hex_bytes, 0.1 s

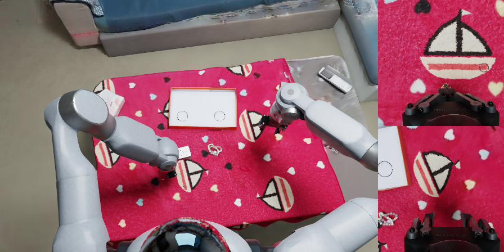R 286 1127 386, 0 100 0, 98 0 -19, 49. L -95 1270 260, 2 100 0, 28 -1 -96, 2. Camera 1292, -2 94 34, 100 2 0

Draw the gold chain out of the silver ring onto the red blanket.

8008008008008008008308097F6816800800800FFF
